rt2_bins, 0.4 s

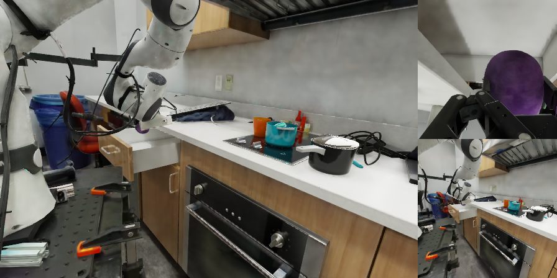R 291 565 8, -10 75 -65, -97 -23 -11, 61. Camera 214 -458 229, 37 89 -27, 93 -37 6

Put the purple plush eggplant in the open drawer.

0 113 143 97 115 129 131 197
